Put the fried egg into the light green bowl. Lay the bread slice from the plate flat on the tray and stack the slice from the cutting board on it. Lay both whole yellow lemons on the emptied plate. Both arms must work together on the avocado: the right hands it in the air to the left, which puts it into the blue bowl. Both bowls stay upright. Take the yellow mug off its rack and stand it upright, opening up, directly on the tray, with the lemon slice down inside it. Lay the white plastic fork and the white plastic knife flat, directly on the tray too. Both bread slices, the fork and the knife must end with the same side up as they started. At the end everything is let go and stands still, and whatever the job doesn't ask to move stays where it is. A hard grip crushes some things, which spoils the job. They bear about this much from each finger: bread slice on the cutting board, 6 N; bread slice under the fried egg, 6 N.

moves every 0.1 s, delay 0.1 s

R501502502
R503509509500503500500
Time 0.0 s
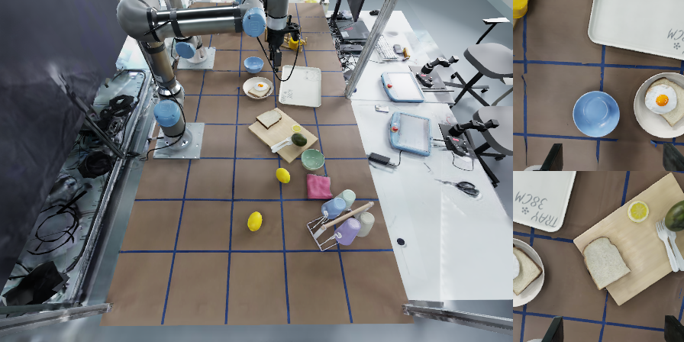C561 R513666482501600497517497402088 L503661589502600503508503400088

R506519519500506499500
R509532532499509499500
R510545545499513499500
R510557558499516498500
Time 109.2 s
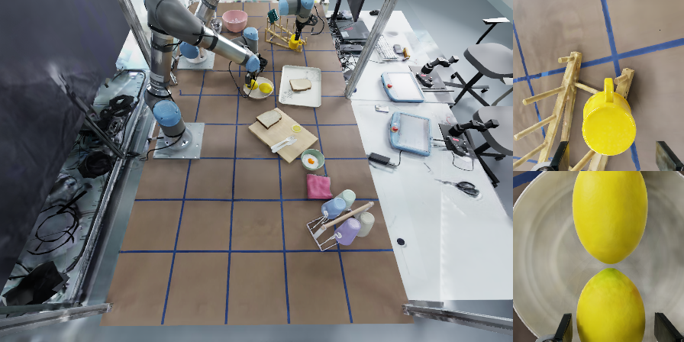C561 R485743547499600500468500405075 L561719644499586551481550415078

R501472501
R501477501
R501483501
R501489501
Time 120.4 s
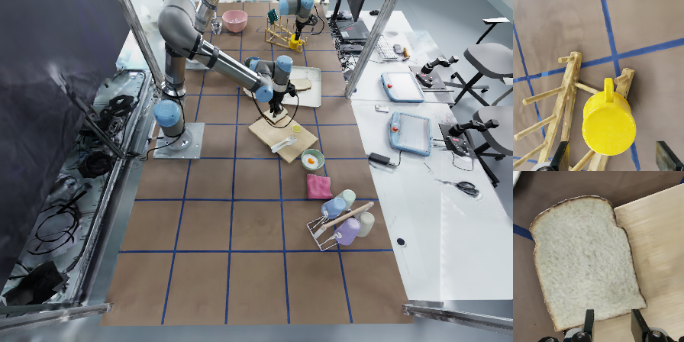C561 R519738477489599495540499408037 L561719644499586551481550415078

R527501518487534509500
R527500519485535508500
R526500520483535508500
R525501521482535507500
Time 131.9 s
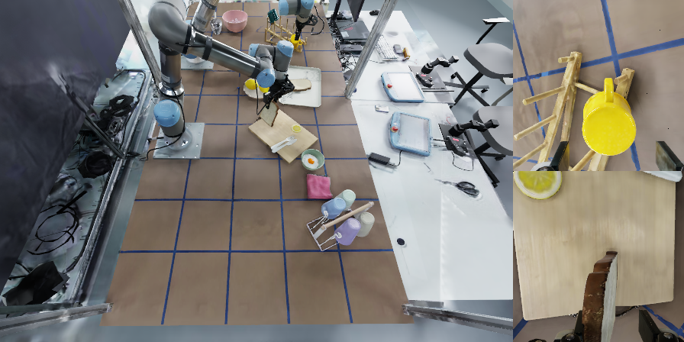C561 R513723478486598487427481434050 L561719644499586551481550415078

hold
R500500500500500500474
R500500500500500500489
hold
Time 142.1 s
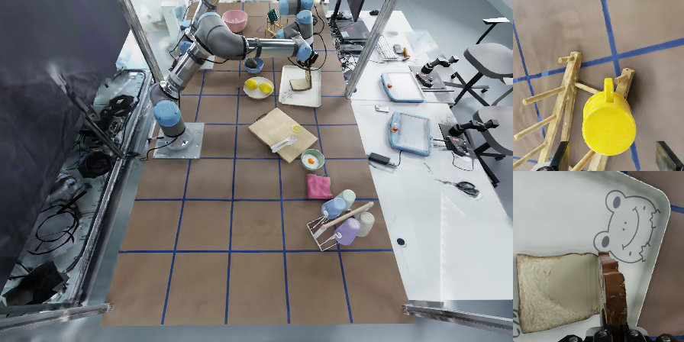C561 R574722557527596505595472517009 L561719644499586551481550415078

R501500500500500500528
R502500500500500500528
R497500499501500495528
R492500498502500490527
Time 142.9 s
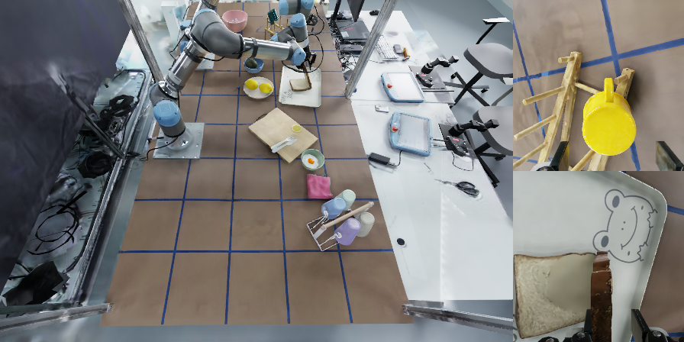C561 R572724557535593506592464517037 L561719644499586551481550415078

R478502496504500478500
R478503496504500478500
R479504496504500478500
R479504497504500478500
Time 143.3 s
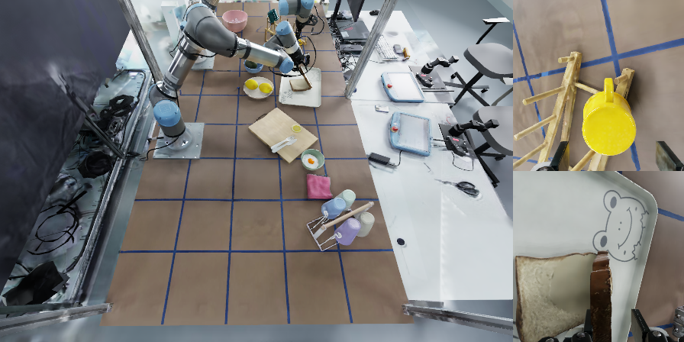C561 R567725556553584509583446515037 L561719644499586551481550415078

R480506497504500478500
R480507497504500478500
R481510497503500483500
R482515497502500488500
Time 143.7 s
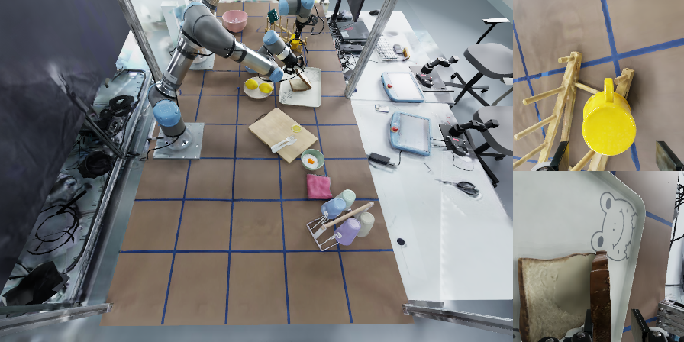C561 R562727555567573512572432513037 L561719644499586551481550415078

R486513497501500493500
R488514497501500496500
R489516498
R491513498
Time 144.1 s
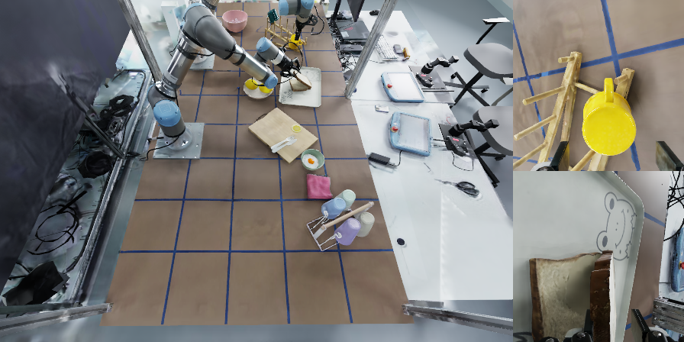C561 R559730554573567513566426512037 L561719644499586551481550415078

R491515499
R491517499
R493514499
R493516499
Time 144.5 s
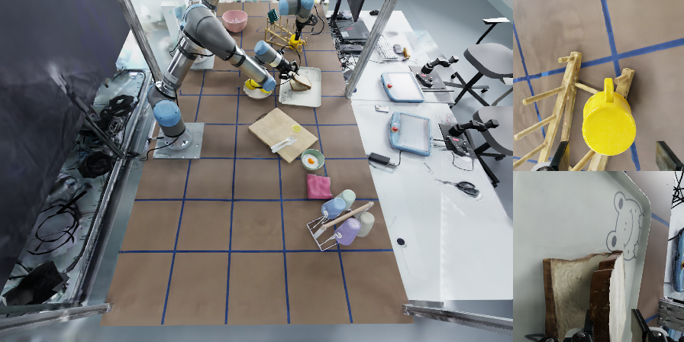C561 R557733554573567514566426512037 L561719644499586551481550415078

R493518499
R494515499
R494517499
R494518499
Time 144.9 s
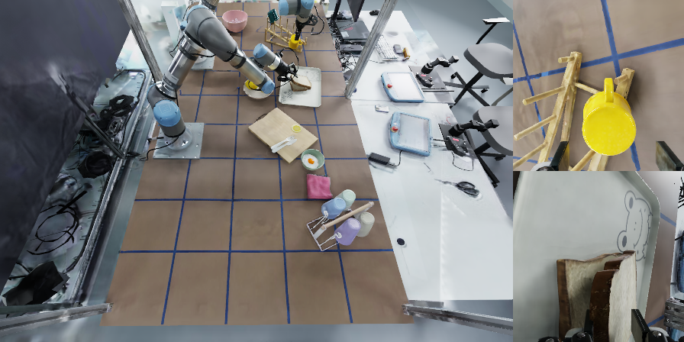C561 R555737554573567514566425512037 L561719644499586551481550415078

R495515499
R492511499
R489507498
R486503498
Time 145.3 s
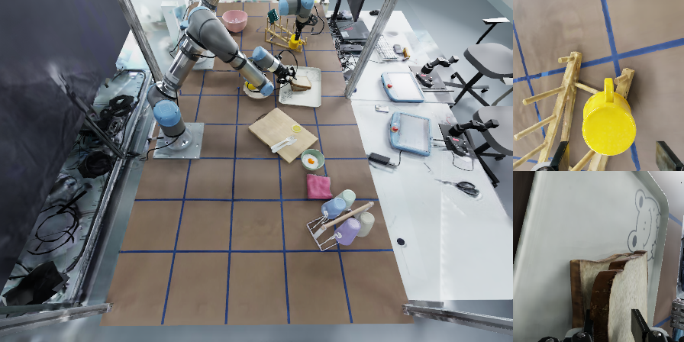C561 R554741553573567514566425512037 L561719644499586551481550415078

R484502497
R483499497
R483497498
R485491498
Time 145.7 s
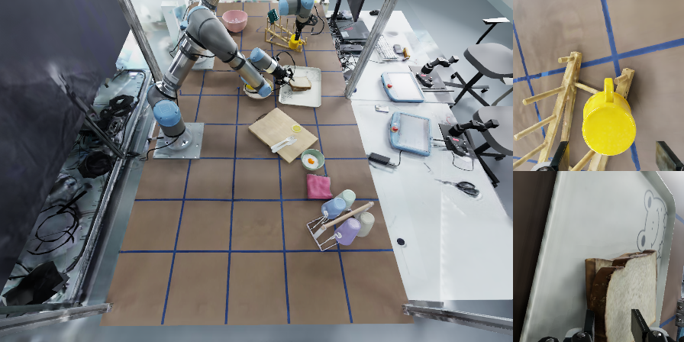C561 R550742553573567513566426512037 L561719644499586551481550415078

R488485499
R491482499
R493478499
R493477499
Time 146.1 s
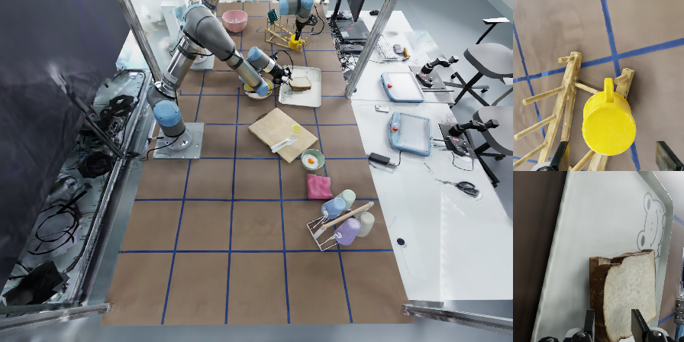C561 R547740552573567513566426512037 L561719644499586551481550415078

R493475499
R493474499
R493474499
R495479499
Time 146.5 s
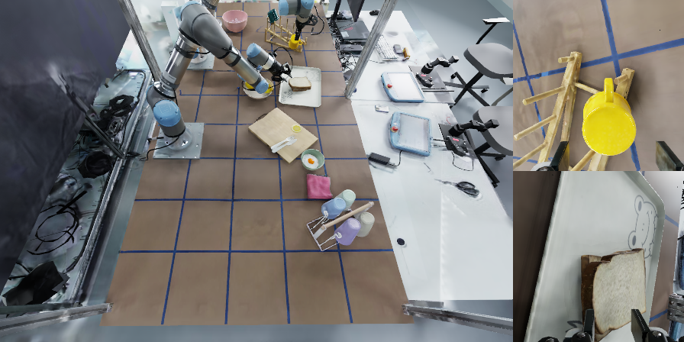C561 R546735552573567513566426512037 L561719644499586551481550415078

R496484499
R498490500
R499493500
R499496500
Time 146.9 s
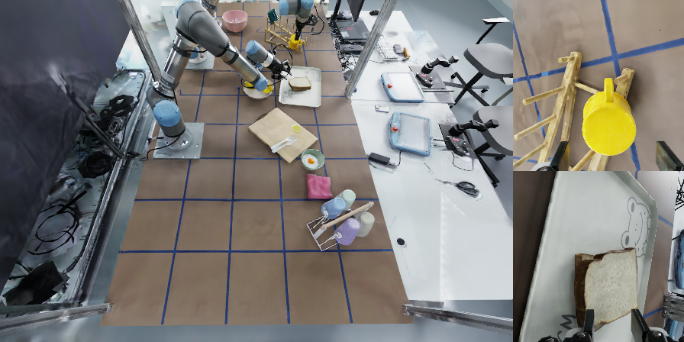C561 R545731552573567513566426512037 L561719644499586551481550415078

R499497500
R499497500
R499497500
R500497500
R500497500
hold
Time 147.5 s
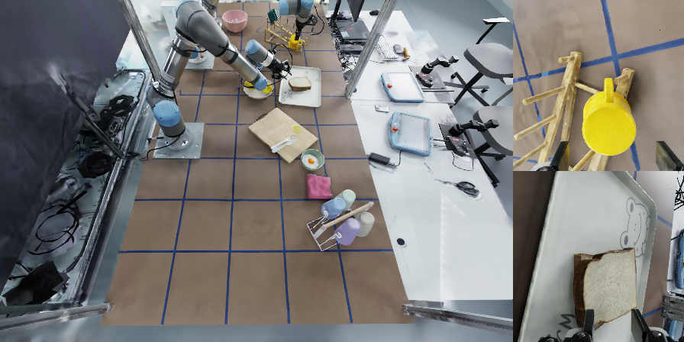C561 R544731552573567514566426512037 L561719644499586551481550415078

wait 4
R503501494500501502500
R509504479500505505500
R519507454501510509500
R528511424503517515500
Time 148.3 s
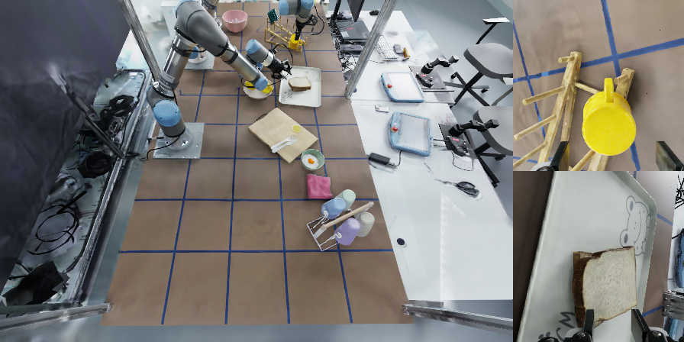C561 R545730551573567513566426512037 L561719644499586551481550415078

R533514393505524520500
R532517365507531525500
R523514388506526521500
R515514372507530524500
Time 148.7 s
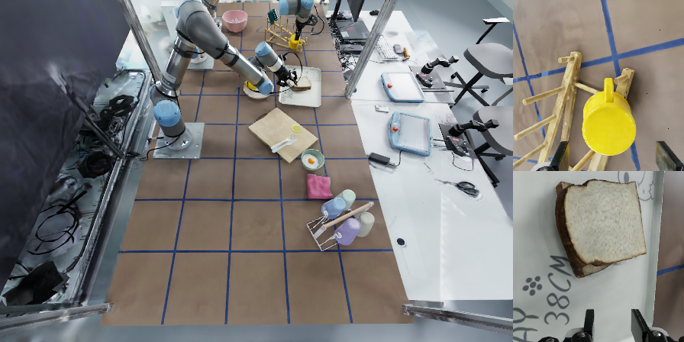C561 R553733528563578503578437496037 L561719644499586551481550415078

R504513359509535526500
R500510386508529521500
R489509372510534523500
R475507365512538525500
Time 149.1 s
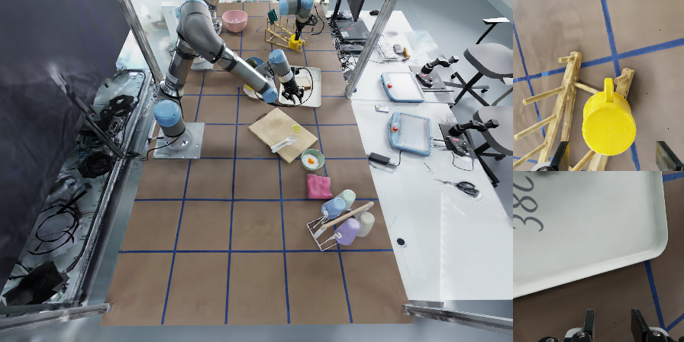C561 R556737497546589494584455472037 L561719644499586551481550415078

R477505392510531520500
R465502386511535522500
R456499389512536522500
R448496390513538523500
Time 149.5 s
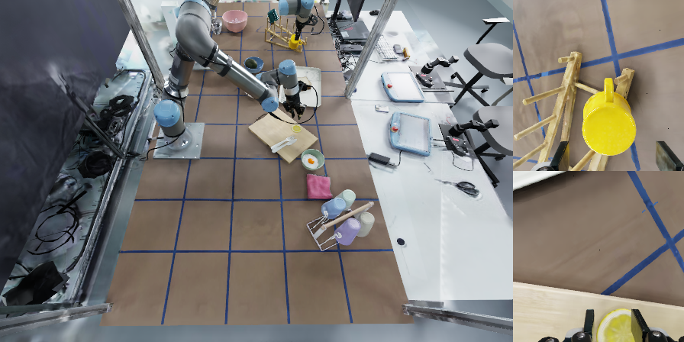C561 R551738469526596492579474445037 L561719644499586551481550415078

R444494399513538522500
R447493416511533519500
R458494439509526514500
R471496461506517509500
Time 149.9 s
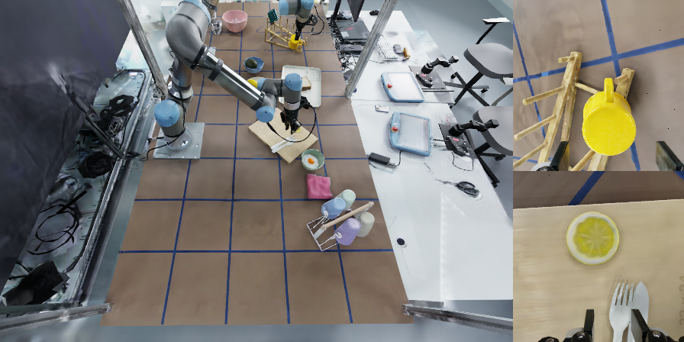C561 R540737446508600496564491424037 L561719644499586551481550415078

R483498478504510505500
R491499489502505503500
R496500495
R498500498
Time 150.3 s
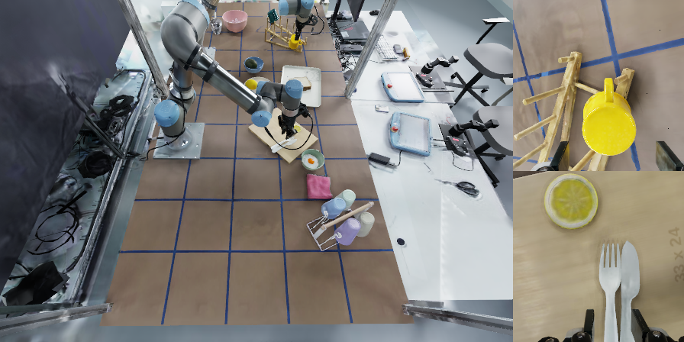C561 R534736437500600500553500415037 L561719644499586551481550415078

hold
hold
hold
hold
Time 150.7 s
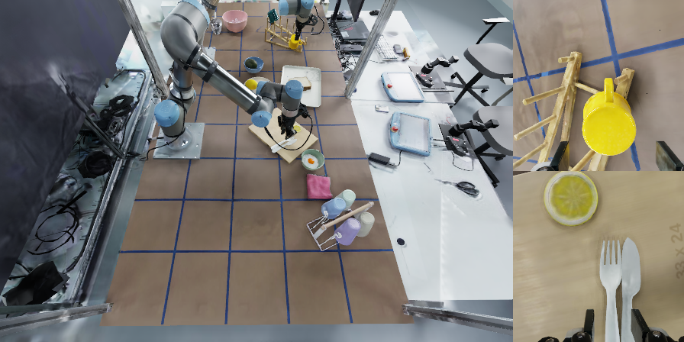C561 R533736437499600500553500415037 L561719644499586551481550415078

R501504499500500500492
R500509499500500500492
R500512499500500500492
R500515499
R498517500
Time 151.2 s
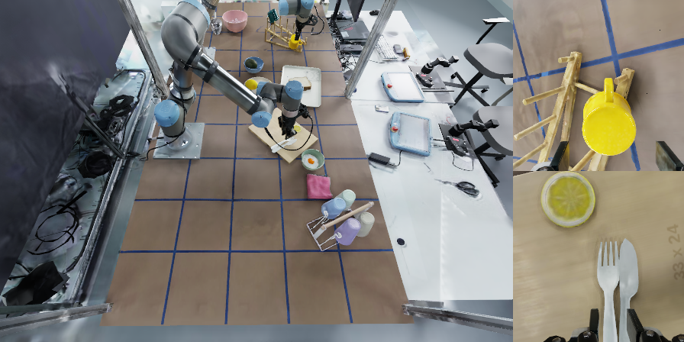C561 R534736437500600500553500415029 L561719644499586551481550415078

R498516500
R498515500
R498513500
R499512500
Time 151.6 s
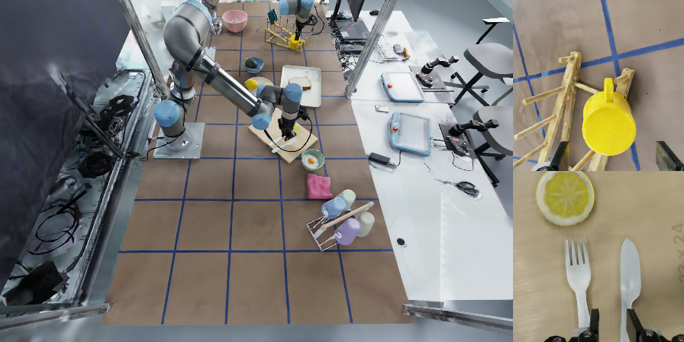C561 R533740436500600500552500415029 L561719644499586551481550415078

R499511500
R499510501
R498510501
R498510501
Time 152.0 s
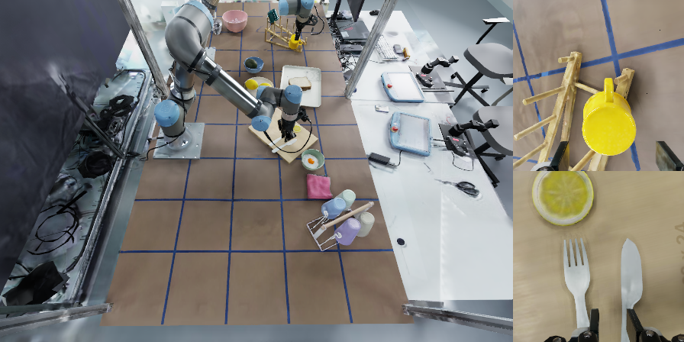C561 R534742436500600500552500415029 L561719644499586551481550415078

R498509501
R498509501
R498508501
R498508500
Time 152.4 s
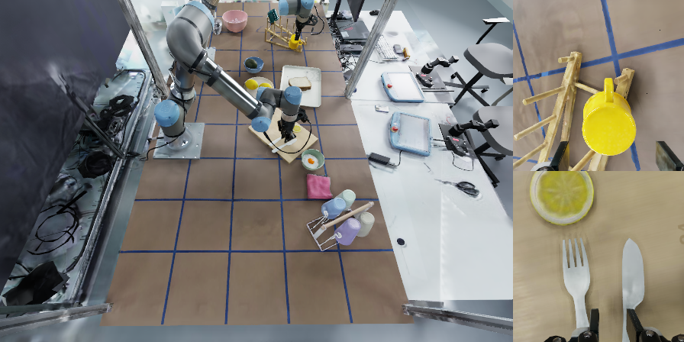C561 R533743436500600500552500415029 L561719644499586551481550415078

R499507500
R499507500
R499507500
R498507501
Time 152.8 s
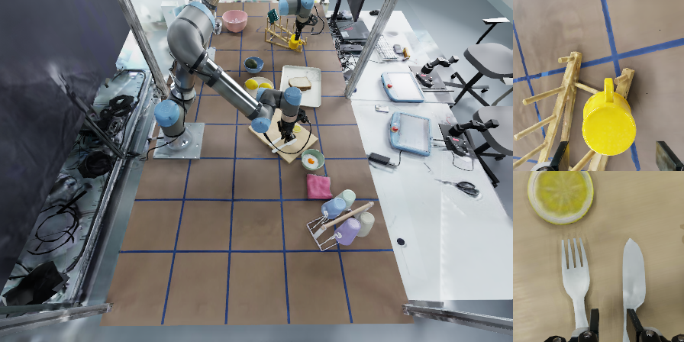C561 R533744436500600500552500415029 L561719644499586551481550415078

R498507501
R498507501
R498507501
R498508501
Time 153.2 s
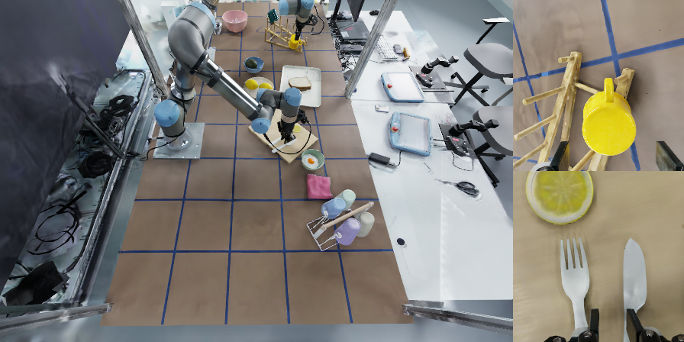C561 R533745436500600500552500415029 L561719644499586551481550415078

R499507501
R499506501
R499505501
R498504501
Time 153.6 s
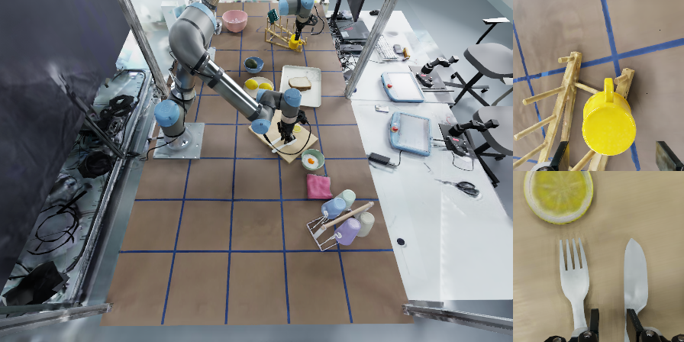C561 R533746436500600500552500415029 L561719644499586551481550415078

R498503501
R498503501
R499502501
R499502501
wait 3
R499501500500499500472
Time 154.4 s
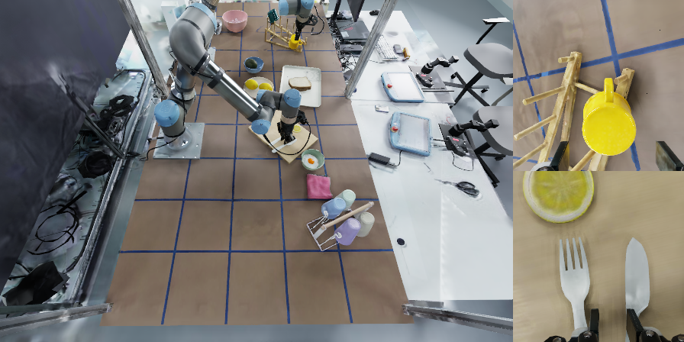C561 R533747436500600500552500415029 L561719644499586551481550415078

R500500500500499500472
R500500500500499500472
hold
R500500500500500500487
